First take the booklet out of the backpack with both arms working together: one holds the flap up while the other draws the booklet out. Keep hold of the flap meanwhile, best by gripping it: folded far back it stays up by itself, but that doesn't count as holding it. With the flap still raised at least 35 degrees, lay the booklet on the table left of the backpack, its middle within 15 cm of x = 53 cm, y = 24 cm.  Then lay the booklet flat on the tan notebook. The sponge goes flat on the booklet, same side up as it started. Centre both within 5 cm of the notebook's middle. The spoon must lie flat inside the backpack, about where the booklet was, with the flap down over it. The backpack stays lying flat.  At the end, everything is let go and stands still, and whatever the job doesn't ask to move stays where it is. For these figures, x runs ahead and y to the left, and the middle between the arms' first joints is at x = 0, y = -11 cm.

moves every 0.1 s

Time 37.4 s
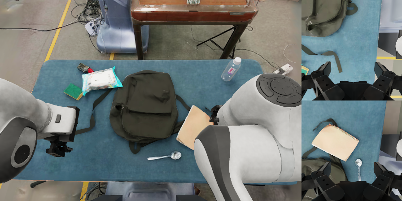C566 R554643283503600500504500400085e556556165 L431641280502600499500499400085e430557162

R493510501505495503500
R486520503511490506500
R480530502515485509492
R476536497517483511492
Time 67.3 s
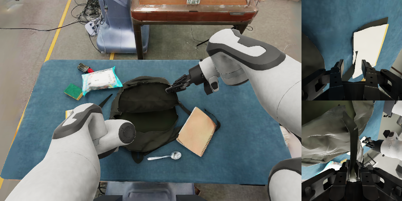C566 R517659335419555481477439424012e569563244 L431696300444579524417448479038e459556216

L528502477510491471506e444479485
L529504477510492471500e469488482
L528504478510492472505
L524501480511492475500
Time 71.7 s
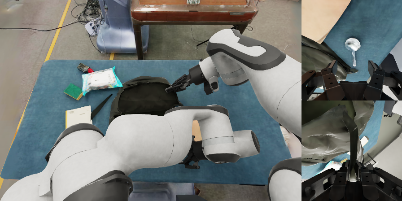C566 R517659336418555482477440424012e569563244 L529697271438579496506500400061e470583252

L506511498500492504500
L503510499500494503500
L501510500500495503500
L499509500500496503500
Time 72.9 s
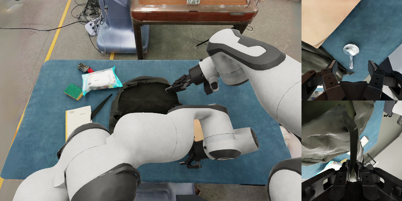C566 R517659336418555482477440424012e569563244 L530700271436577491513500401061e472588254

L500497501
L500498500
hold
L499498500
L499498501
L498498501
L498498501
L498498501
L498498501
L498499501
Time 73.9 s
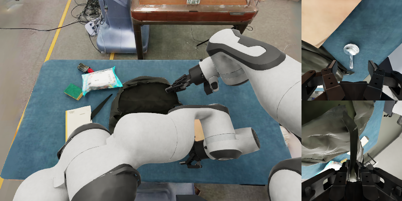C566 R517659336418555482477440424012e569563244 L531700271436577492513500401061e472588254

hold
hold
L498501500
L498501500
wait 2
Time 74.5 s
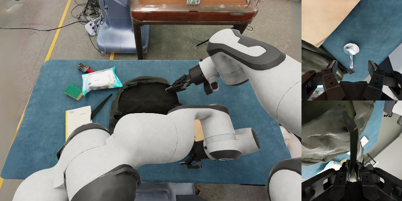C566 R517659336418555482477440424012e569563244 L530700271436577492513500401061e472588254

hold
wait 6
L495508498
L490514498
L487518497
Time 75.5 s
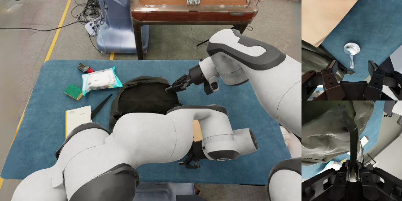C566 R517659336418555482477440424012e569563244 L529701271436576492512500401061e472588254

L489515498
L493515499
L497515500
L499515500
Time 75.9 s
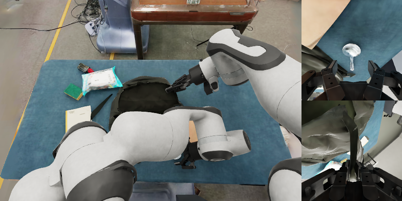C566 R517659336418555482477440424012e569563244 L525704270436576492512499401061e470588255

L501515500
L502515500
L503516500
L504515500
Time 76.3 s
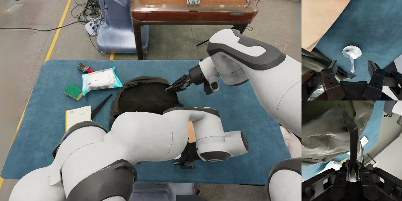C566 R517659336418555482477440424012e569563244 L525706270436576493511500401061e470588255

L504515499
L505515499
L505513499
L505512500
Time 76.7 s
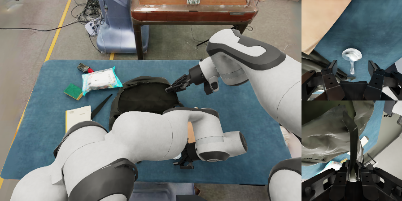C566 R517659336418555482477440424012e569563244 L524708270436576492511499401061e470589256

L505510500
L505509500
L505509500
L505509500
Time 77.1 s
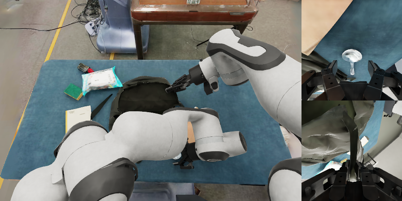C566 R517659336418555482477440424012e569563244 L524709270436577492512500401061e470589256

L505508500
L504506500
L504503500
L504501501
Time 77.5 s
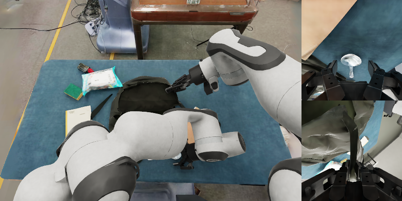C566 R517659336418555482477440424012e569563244 L525711270436577492513500401061e471590257

L504499501
L502498501
hold
L498499500
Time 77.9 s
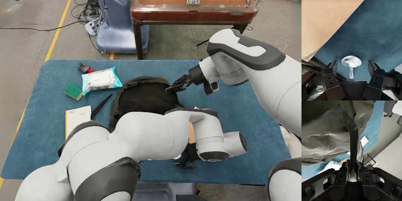C566 R517659336418555482477440424012e569563244 L526711270437577492513500401061e472591256

L498499500
L498499500
L498499499
L498499499
L498499499
L498499499
L498499499
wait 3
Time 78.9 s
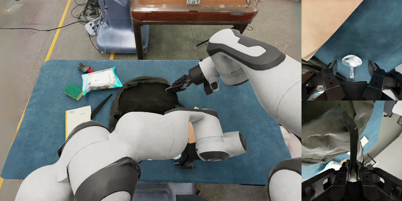C566 R517659336418555482477440424012e569563244 L526711270436577492513500401061e472591256

L500499499499500500460
L500499499499500500460
L500500499499500500460
L500500499499500500460
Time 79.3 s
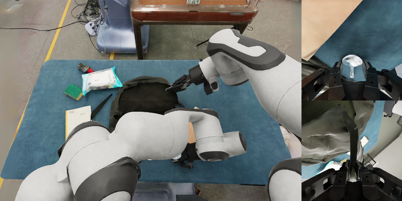C566 R517659336418555482477440424012e569563244 L525711270436577492513500401039e472591256

L501500499499500500461
L500500499499500500465
L500500499499500500465
L500500499499500500465
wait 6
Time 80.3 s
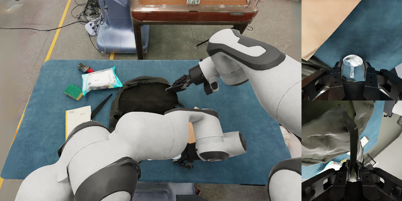C566 R517659336419555482477440424012e569563244 L525711270436576492512500401036e472591256

L501490498
L501480496
L501470495
L500463496
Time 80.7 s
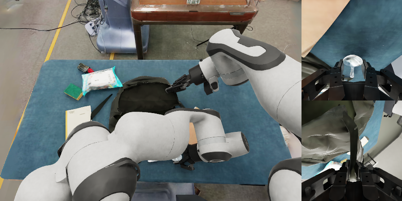C566 R517659336419555482477440424012e569563244 L526709268436576490513498401036e471590256

L498468500
L496477502
L494487503
L493493502
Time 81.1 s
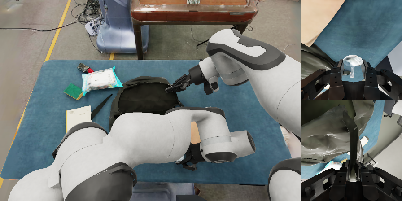C566 R517659336419555482477440424012e569563244 L527702268436576491513499401036e470587254

L493496501
L493496501
L494495501
L496495501
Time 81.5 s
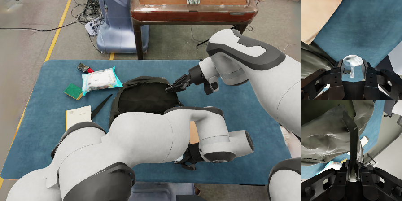C566 R517659336419555482477440424012e569563244 L526701268436576491513499401036e470586254

L499496501
L501498500
hold
L502502499
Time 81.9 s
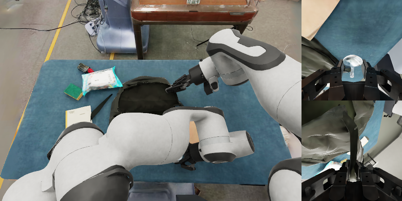C566 R517659336419555482477440424012e569563244 L525700268436576492513500401036e469585254

L502503500
L502503500
L501503501
L501502501
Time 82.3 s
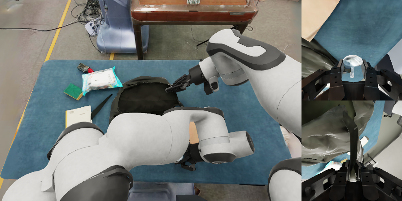C566 R517659336419555482477440424012e569563244 L526700268436576492512500401036e469585253

L500502501
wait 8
L494498503501508501490
L488495505501516501490
L482492508502523501490
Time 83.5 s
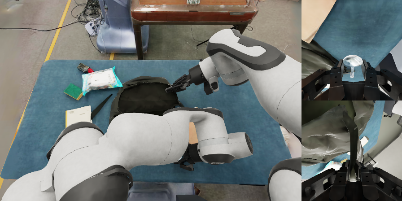C566 R517659336419555482477440424012e569563244 L524701269435576495506498400036e469584253

L479487510503527501490
L476482511504529501490
L475480512504530501490
L473479512504530501490
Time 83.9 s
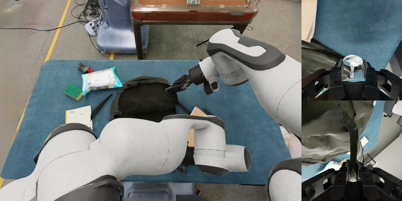C566 R517659336419555482477440424012e569563244 L520700270436576510483498402036e466579251

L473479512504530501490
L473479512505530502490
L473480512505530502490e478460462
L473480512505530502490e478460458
